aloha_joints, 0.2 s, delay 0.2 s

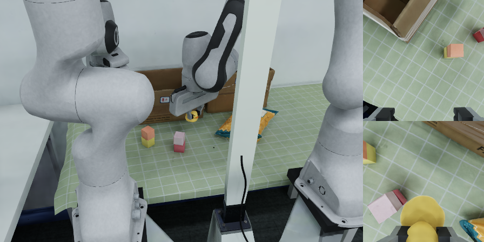R joints 32 20 9 -144 -12 163 65, 335 14 133, 1 0 -100, 52 -85 0, 22. L joints -17 -7 17 -159 5 153 94, 383 295 226, 0 1 -100, -81 -59 -1, 55. Camera -530 207 691, 82 -14 -55, -17 -99 0
[-0.294, -0.119, 0.294, -2.781, 0.086, 2.663, 1.647, 0.71, 0.559, 0.343, 0.159, -2.515, -0.204, 2.849, 1.139, 0.29]

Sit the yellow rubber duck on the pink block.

[-0.295, -0.120, 0.294, -2.781, 0.087, 2.662, 1.646, 0.70, 0.565, 0.332, 0.168, -2.516, -0.196, 2.837, 1.148, 0.25]
